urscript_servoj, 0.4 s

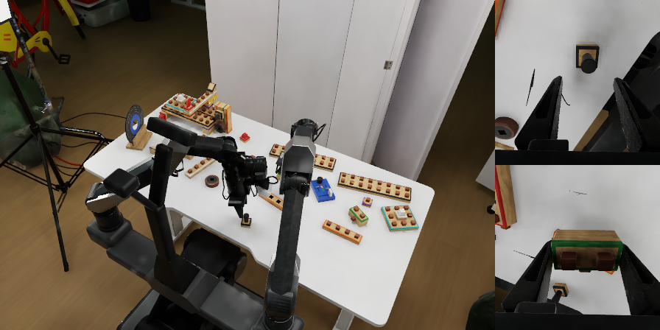R joints 20 136 -118 61 15 14, 410 -139 95, 12 30 -95, 15 -95 -28, 63. L joints -61 145 -137 74 -3 6, 217 -81 81, 6 -16 -99, -92 -38 1, 57. Camera -457 -517 1042, 61 38 -69, 53 -85 0
servoj([0.3443, 2.3772, -2.0671, 1.0702, 0.2563, 0.2460]) # right
rq_move(84) # right
servoj([-1.0685, 2.5283, -2.3982, 1.2853, -0.0497, 0.1033]) # left
rq_move(102) # left

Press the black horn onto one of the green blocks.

servoj([0.2902, 2.3314, -2.1250, 1.1122, 0.4043, 0.3510]) # right
rq_move(196) # right
servoj([-1.0761, 2.5557, -2.4166, 1.2783, -0.0422, 0.0894]) # left
rq_move(100) # left
